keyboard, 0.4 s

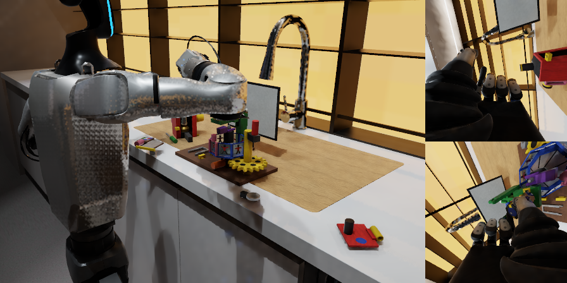R 25 198 885, 56 81 16, 8 13 -99, 27, tips -6 -76 142, -5 -118 143, 3 -82 91, 19 -84 92, 32 -91 85. L -166 173 1050, 92 -35 -17, 10 -21 97, 32, tips -4 80 139, -3 126 140, 6 89 85, 19 95 84, 32 100 78. Camera 378, 0 33 94, 100 0 0

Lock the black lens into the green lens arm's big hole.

R> x27 L> z4
